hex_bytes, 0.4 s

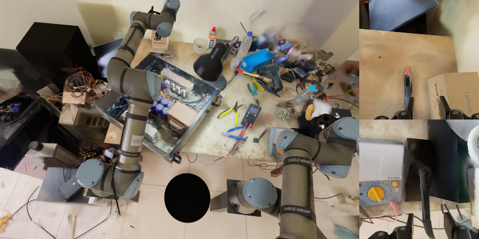R 643 816 297, 31 94 14, 95 -29 -11, 42. L -131 840 1057, -36 88 31, 14 -28 95, 36. Camera 1011, 2 88 47, 100 -2 0

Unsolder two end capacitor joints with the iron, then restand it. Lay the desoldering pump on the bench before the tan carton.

done
